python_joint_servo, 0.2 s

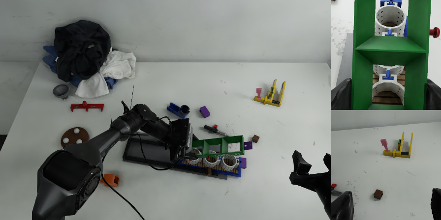R joints -8 31 -29 2 25 -2, 235 -324 262, 90 -12 -41, -12 -99 1, 63. L joints -27 123 -89 -62 60 104, 342 -68 93, -14 -77 -63, -99 15 3, 56. Camera 18 25 774, 57 0 -82, 0 -100 0
right.servo_j([-0.140, 0.549, -0.507, 0.043, 0.444, -0.043])
right.gripper.move(0.063)
left.servo_j([-0.465, 2.153, -1.558, -1.075, 1.045, 1.822])
left.gripper.move(0.056)

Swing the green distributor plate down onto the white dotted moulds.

right.gripper.move(0.064)
left.servo_j([-0.455, 2.153, -1.553, -1.072, 1.059, 1.833])
left.gripper.move(0.045)
